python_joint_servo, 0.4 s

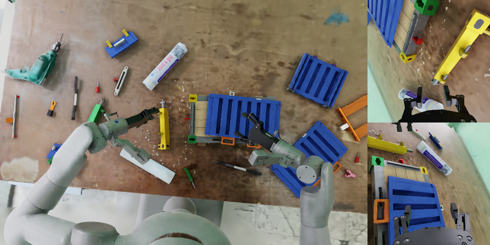R joints -6 44 3 -114 3 -8 59, 404 -148 149, 44 80 -40, 77 -10 63, 71. L joints -1 57 12 -119 27 -18 -50, 398 169 89, 47 -58 -67, -49 46 -74, 38. Camera 265 32 1150, 12 2 -99, 16 -99 0
right.servo_j([-0.100, 0.774, 0.058, -1.989, 0.053, -0.138, 1.022])
right.gripper.move(0.071)
left.servo_j([-0.013, 0.999, 0.211, -2.074, 0.472, -0.309, -0.879])
left.gripper.move(0.038)

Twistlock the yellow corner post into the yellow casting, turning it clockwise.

right.servo_j([-0.100, 0.777, 0.054, -1.989, 0.056, -0.137, 1.018])
left.servo_j([-0.087, 1.026, 0.283, -2.083, 0.577, -0.445, -0.908])
